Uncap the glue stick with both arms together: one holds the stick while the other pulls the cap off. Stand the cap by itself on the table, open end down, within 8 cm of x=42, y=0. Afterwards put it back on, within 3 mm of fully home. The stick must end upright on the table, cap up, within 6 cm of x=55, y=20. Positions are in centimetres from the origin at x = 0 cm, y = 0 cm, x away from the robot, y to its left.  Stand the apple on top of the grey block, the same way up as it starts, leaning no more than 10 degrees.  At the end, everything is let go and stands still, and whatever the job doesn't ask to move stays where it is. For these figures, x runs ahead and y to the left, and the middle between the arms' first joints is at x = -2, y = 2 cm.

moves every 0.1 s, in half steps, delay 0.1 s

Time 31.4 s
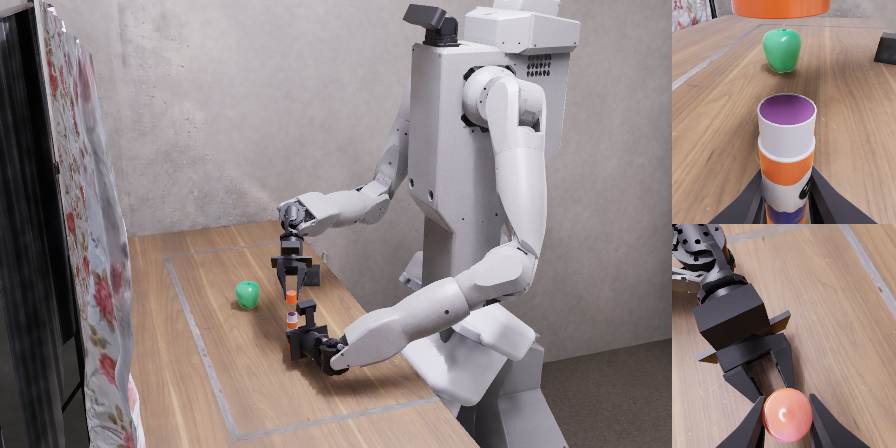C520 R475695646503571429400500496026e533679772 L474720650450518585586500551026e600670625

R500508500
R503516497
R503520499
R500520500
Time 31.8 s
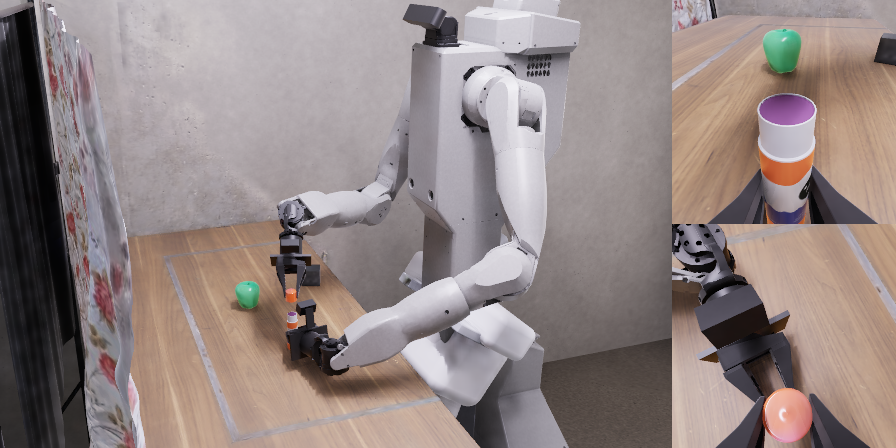C520 R475696646503571429400500496026e534679771 L474720650450518585586500551026e600670625

R502518501
R500516500e519506490
R500514500e519506488
R503510497
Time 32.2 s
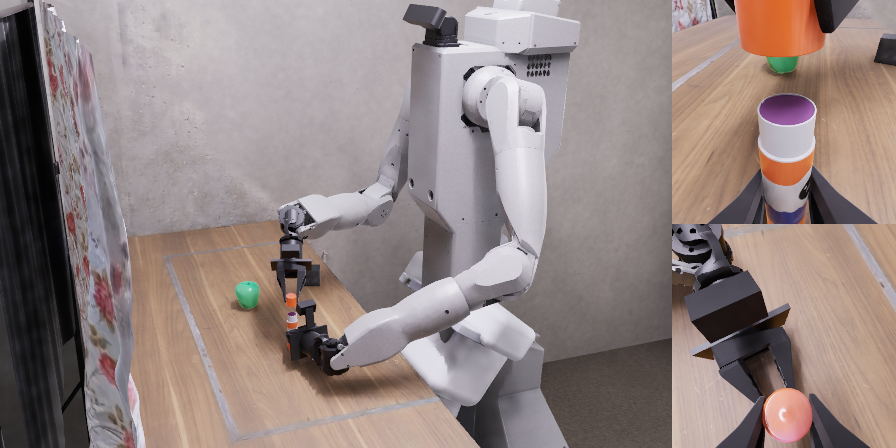C520 R475699646503571430400500496026e535680771 L474720650450518585586500551026e600670625

R503506499
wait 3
R499502502
R499504502497500501490
R501510503493500502490
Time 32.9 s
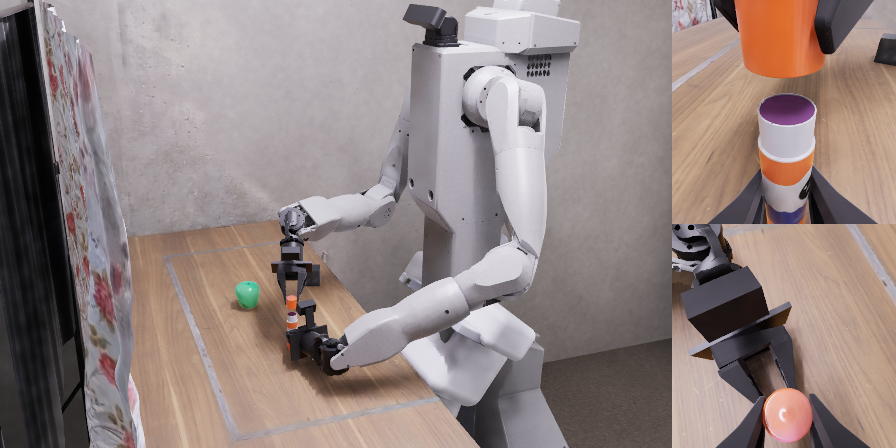C520 R475700646503571429400500496026e537681770 L474720650450518585586500551026e600670625

R500514504491500501490
R502520505494500500490
R503522503
R499516502497500501490e518506496
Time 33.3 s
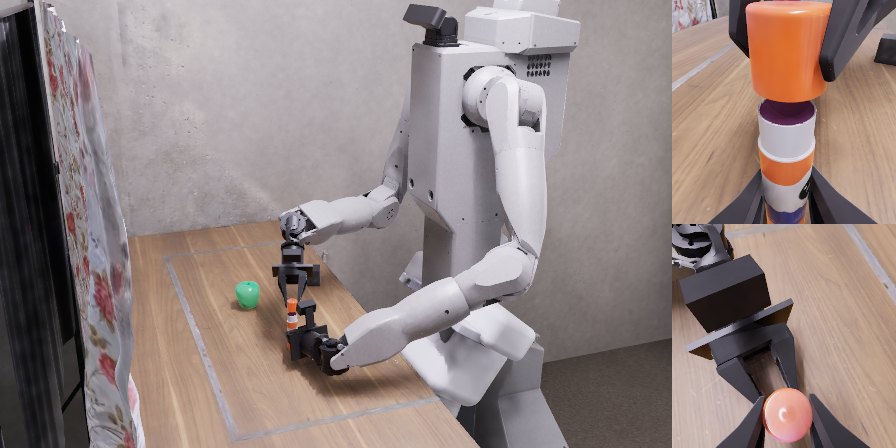C520 R476703646503567426400499495026e540682771 L474720650450518585586500551026e600670625

R497514501e517504494
R501514498
R502518501
R502516501
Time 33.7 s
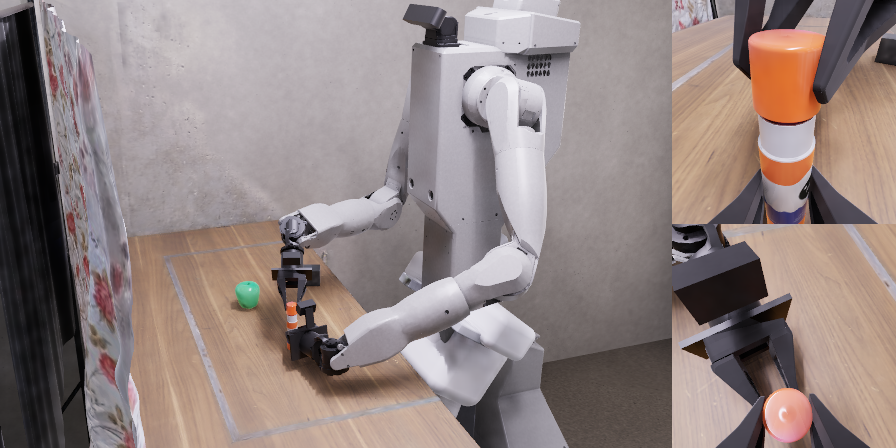C520 R475705647503566425400499496026e542682770 L474720650450518585586500551026e600670625

R499510502
R497506501
R500504500
hold
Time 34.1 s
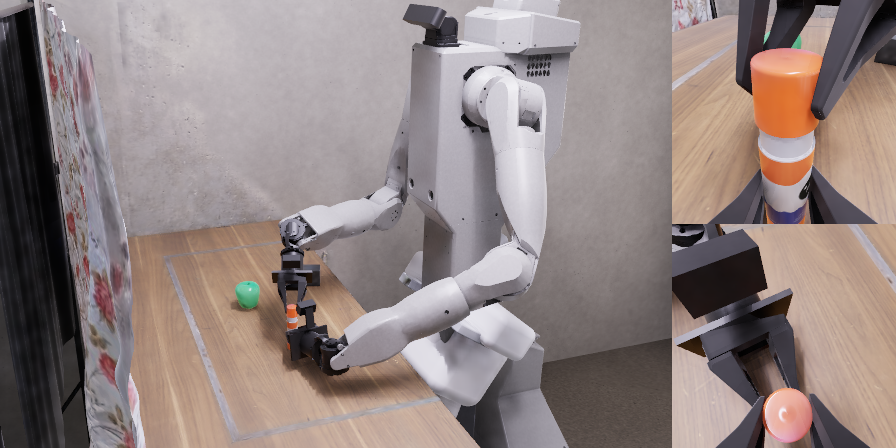C520 R475706647503566425400500496026e542682770 L474720650450518585586500551026e600670625

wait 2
R499504502
R499508502
R499516504
R500526504
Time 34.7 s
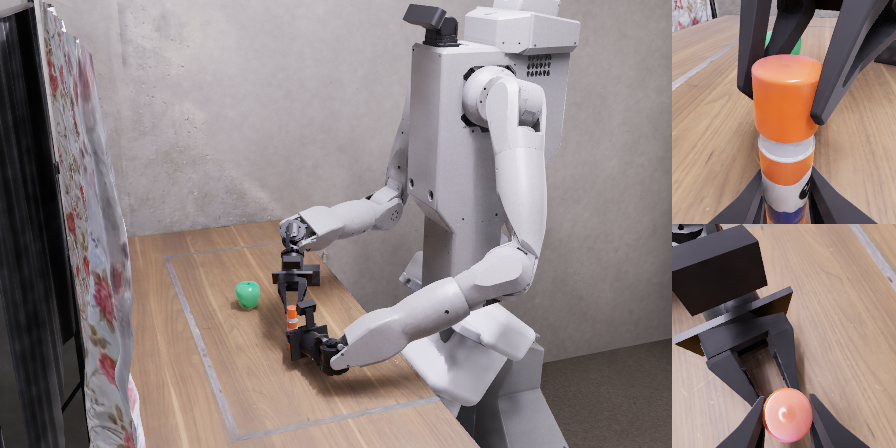C520 R475707647503566425400499496026e543683770 L474720650450518585586500551026e600670625

R502534507
R502546511
R506554513
R510562514505502498490
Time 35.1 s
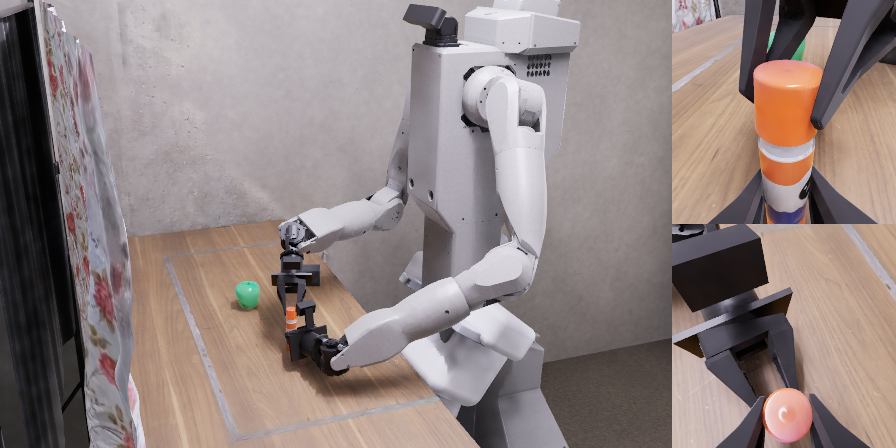C520 R475707646503563422400497494026e543683770 L474720649449518584585500552026e600670625

R508564518508502496490 L504502501
R509566521510504497490 L503502503
R509560521512504496490 L503500503
R509554521512504496490 L503500503
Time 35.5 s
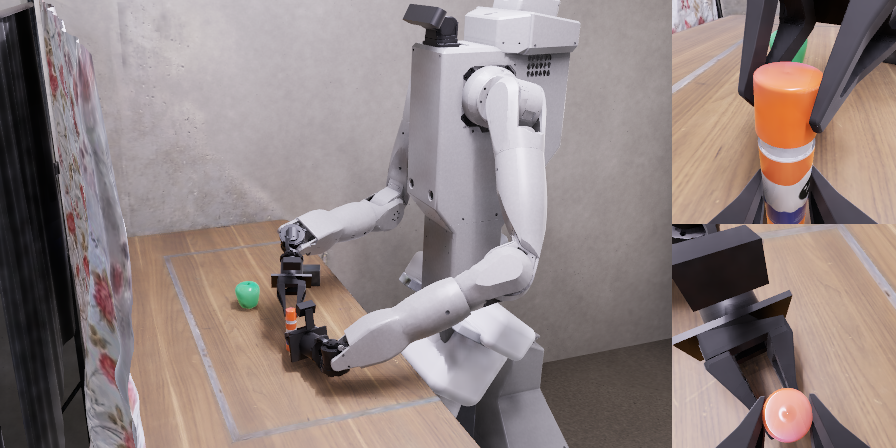C520 R475708645503561421400497494026e544683770 L474720648448518584585500552026e600670625

R506534517511502498490
R505520515511502498490
R504506512511502498490
R501494509509500499490
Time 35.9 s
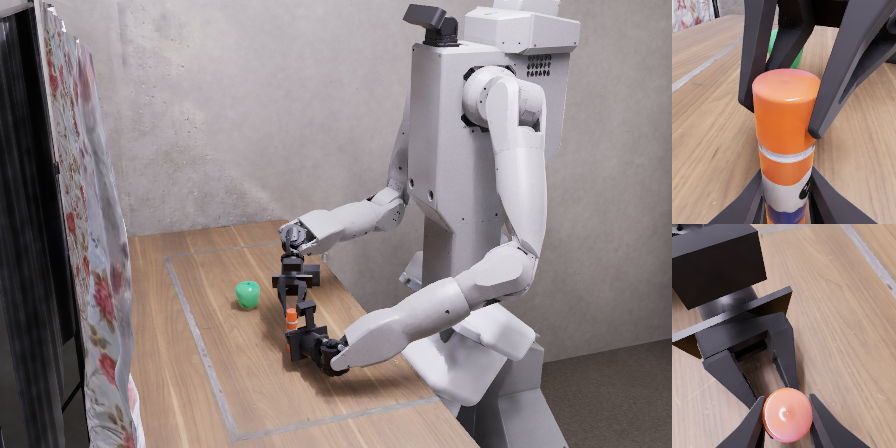C520 R475708645502563422400499496026e544683770 L474720649450518584586500551026e600670625

R498494506
R497492503 L495498496
R497494501 L497500497
hold
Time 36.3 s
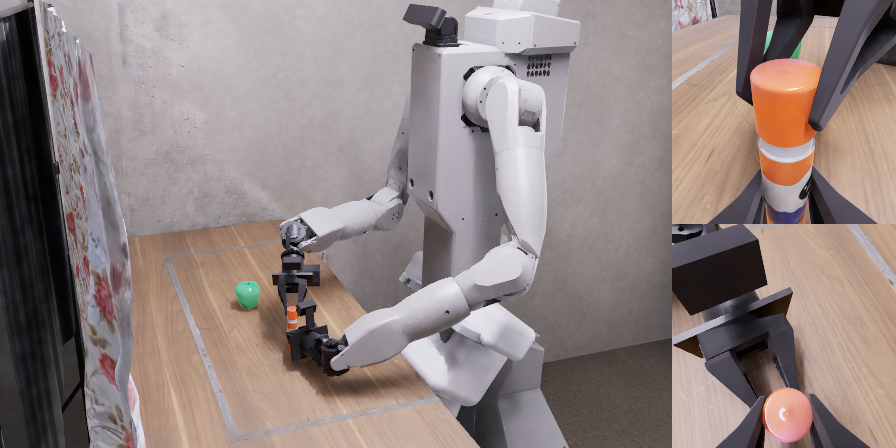C520 R475707646503565424400499496026e543683770 L475720650450518585586499551026e600670625

hold
hold
R499494502
R499488502
R499474502
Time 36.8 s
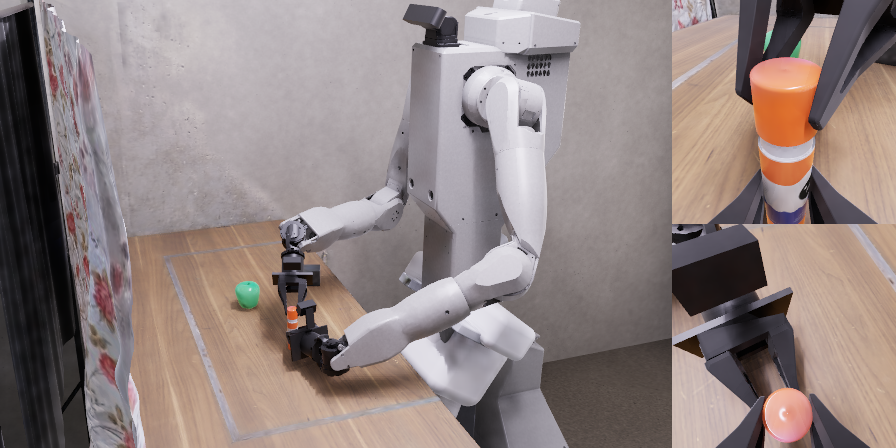C520 R475707646503566425400499496026e543683770 L475720650450518585586500551026e600670625

R499462502
R500446500
R499436497 L501504496
R497450497
